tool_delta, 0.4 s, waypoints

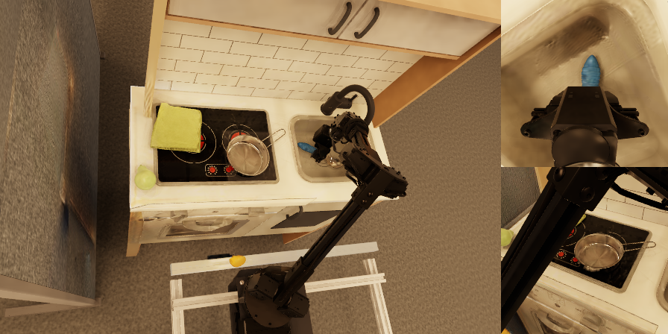R 431 740 396, 0 100 0, 36 0 93, 34. Camera 700, 30 87 39, 95 -32 0

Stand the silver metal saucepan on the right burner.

R516488413500500505501
